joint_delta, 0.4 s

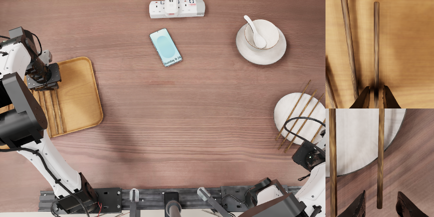R joints -58 59 28 -41 -8 -20, 124 -407 50, 26 -20 -94, -62 -79 -1, 27. L joints 20 124 90 -57 1 6, 373 396 16, -3 -2 -100, 28 -96 2, 14. Camera 16 18 889, 30 1 -95, -1 -100 -1

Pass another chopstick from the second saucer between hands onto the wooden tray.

R498511476533499496501 L499497500500500499499
